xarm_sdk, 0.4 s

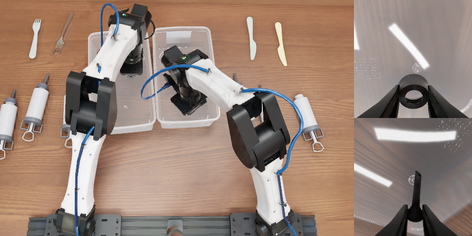R 348 -51 20, -5 -12 -99, 63 -77 6, 19. L 474 145 21, 1 12 -99, 100 8 2, 32. Camera 22 35 892, 32 -4 -95, -1 -100 4
right.set_servo_cartesian([348.4, -50.8, 19.7, 176.4, 6.9, 38.9])
right.set_gripper_position(169)
left.set_servo_cartesian([474.5, 144.6, 21.2, 178.8, -6.8, 94.8])
left.set_gripper_position(288)

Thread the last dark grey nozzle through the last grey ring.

right.set_servo_cartesian([354.1, -47.4, 119.9, 172.8, 3.0, 46.8])
right.set_gripper_position(103)
left.set_servo_cartesian([470.4, 135.7, 112.5, 169.8, -7.3, 89.6])
left.set_gripper_position(222)
